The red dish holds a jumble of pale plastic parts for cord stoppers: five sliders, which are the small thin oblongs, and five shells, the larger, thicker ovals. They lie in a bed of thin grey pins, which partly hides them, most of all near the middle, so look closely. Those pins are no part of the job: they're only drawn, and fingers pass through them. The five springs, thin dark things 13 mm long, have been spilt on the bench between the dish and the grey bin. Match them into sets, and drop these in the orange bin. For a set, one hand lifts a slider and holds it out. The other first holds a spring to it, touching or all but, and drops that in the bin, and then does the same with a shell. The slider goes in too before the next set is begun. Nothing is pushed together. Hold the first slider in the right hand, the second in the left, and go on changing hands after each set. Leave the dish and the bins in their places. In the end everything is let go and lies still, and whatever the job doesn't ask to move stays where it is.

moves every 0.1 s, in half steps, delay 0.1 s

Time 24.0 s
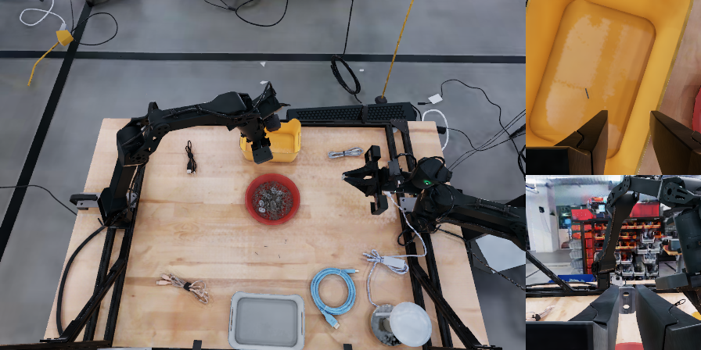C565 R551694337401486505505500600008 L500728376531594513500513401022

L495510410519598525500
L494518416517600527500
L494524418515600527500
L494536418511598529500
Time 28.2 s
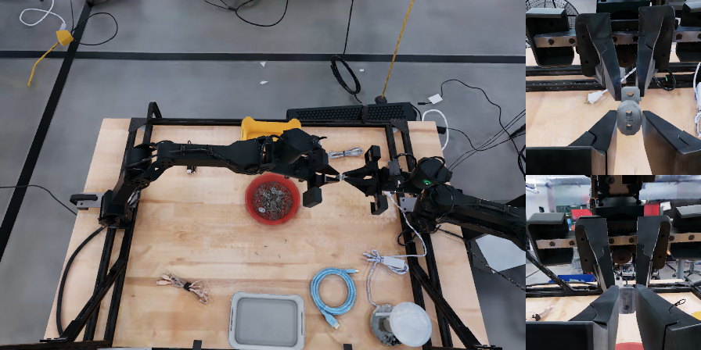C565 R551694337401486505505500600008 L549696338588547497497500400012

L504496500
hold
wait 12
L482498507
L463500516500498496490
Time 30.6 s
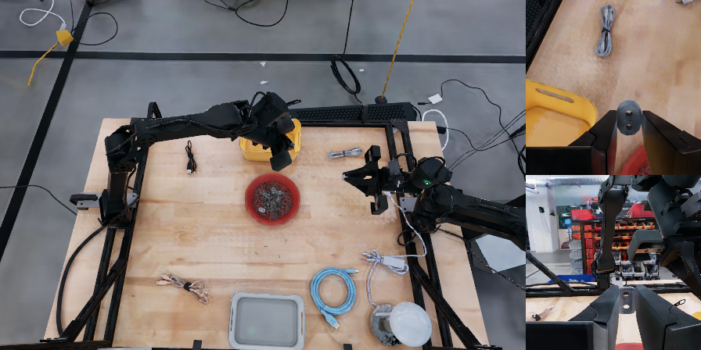C565 R551694337401486505505500600008 L516711375558580517530498405012

L434576605486470537490
L439584599486472533490
L454598582491478526490
L464610566493482518490
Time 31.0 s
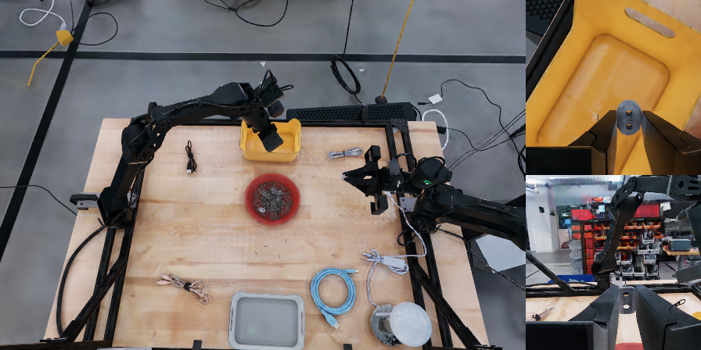C565 R551694337401486505505500600008 L503731396532593518549500413012

L482590535496490508490
L495564514
L502526504
L502506500
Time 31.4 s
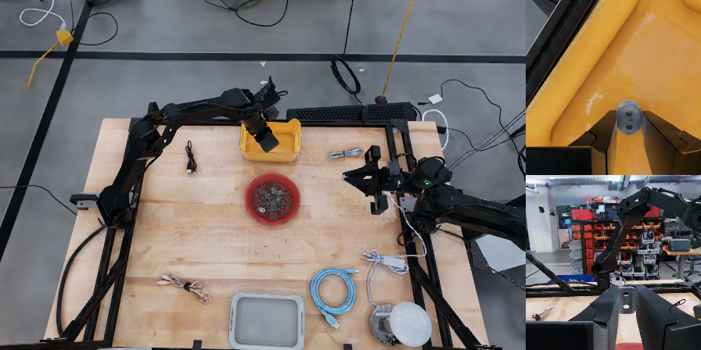C565 R551694337401486505505500600008 L501743399529594518552500415012

hold
hold
hold
hold
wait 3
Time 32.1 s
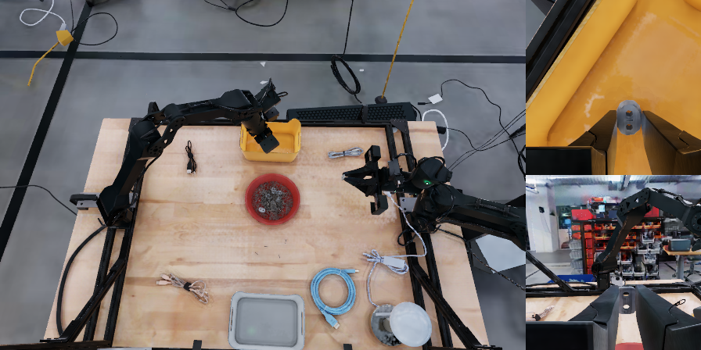C565 R551694337401486505505500600008 L501742399530594518552500415012

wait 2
R495502522500508498493 L498480498500500500514
R490500544498516494493 L496460496500500500510
R471506585493530478493 L473426477502502498508
R456514614486540461493 L450406457504502496500
R441524623481540447493 L425416432507504488500
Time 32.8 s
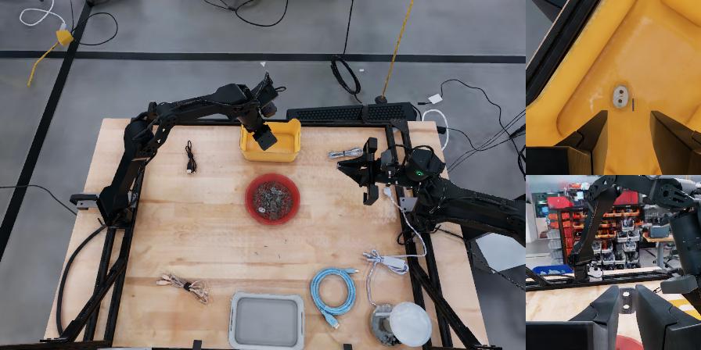C565 R544696355404507526526504596008 L494727393532593519551500414022

R432530619475536441493 L412434417511506481500
R426542612469528434493 L403458409513508477500
R422546606468524432493 L399466409515510475500
R421556596466520430493 L401480411513510477500
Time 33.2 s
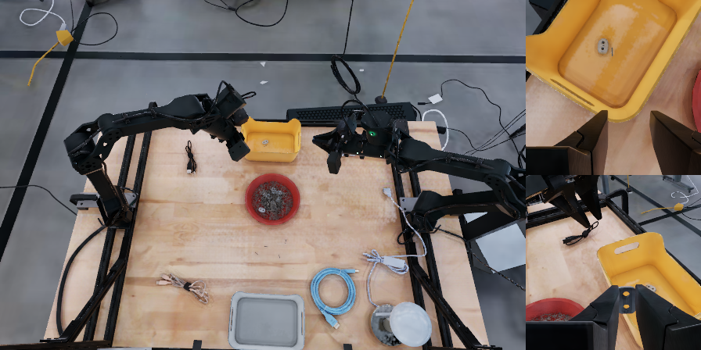C565 R530705375421550536545506589008 L477718377546585525547500412022

R421562592466518430493 L403488411511510479500
R423580584467512434493 L427494434507508484500
R424590578469510440493 L452498455502508492500
R437608563476506453493 L479498481
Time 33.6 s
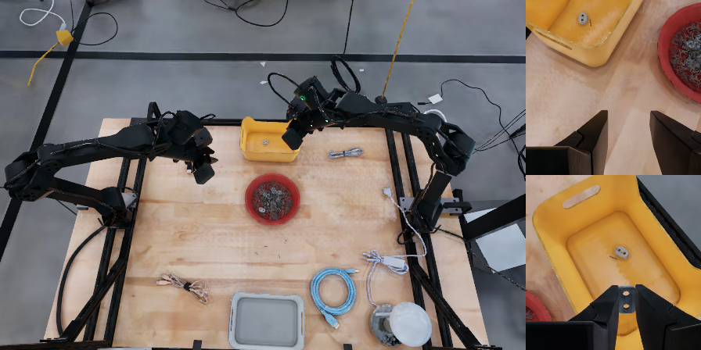C565 R513724393461589524555502583008 L462715363557578526541500409022

R447616549484504467493 L492500494
R468594528491502483493
R485562513
R496528504500500500514
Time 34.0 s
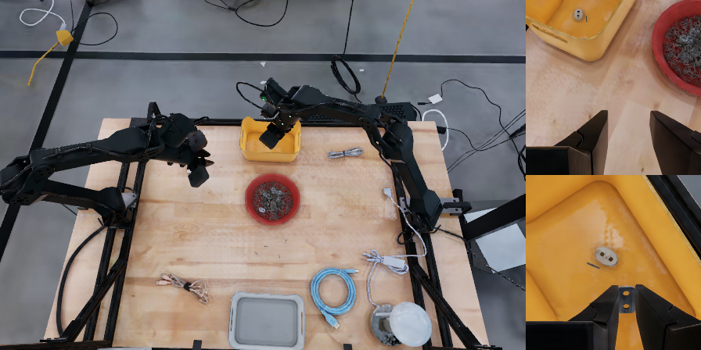C565 R508740398472594519556500583009 L461715363557578526541500409022

R500514502500500500511
R500502500502500500509
hold
hold
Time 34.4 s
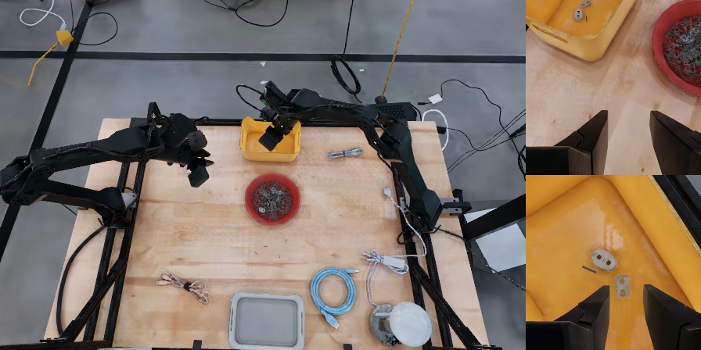C565 R508742398471594519557500582018 L461715363557578526541500409022

hold
hold
L522500493496500502506
L543502484492500506506
L584514472479494517494
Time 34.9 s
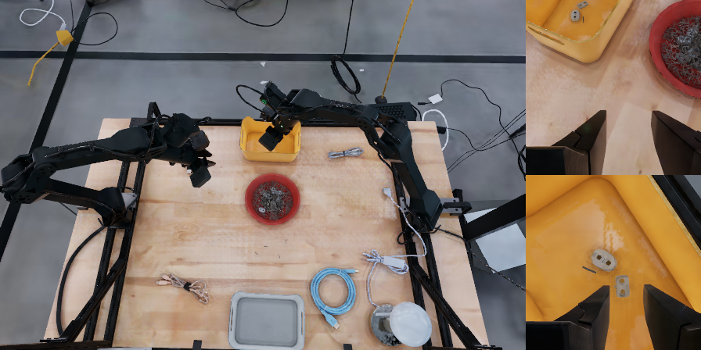C565 R508741398471594519557500582018 L466715361556579523540498408027

L612526464467486526491
L624538459462472536494
L622548458462462544500
L618562458470458544500
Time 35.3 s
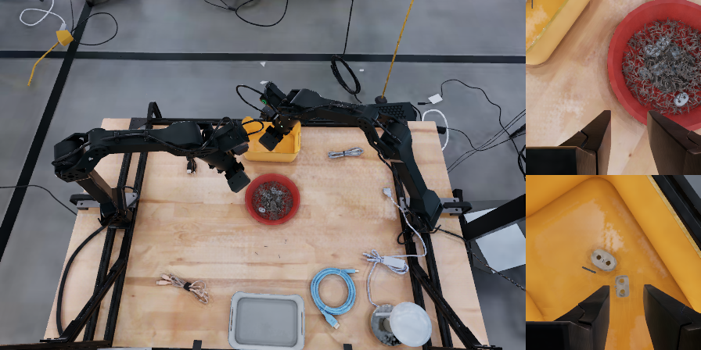C565 R508741398471594520557500582018 L489723353532594509557489418019

L616572462478456543500
L600592467486468529500
L586602472493478518500
L553586485497490512500
